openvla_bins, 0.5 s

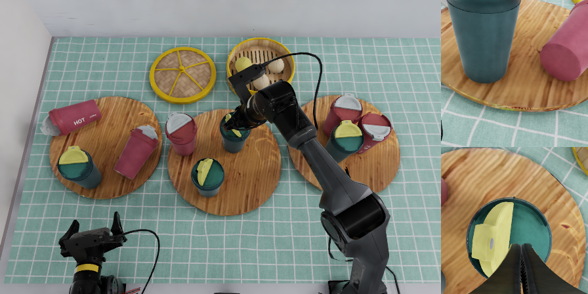R 55 -79 863, -22 2 98, 85 -49 20, 0. L -317 190 863, -13 -68 72, 98 -19 0, 100. Camera 969, -1 -39 -92

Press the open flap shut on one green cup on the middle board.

111 142 154 117 133 127 0 128 128 128 128 128 128 255
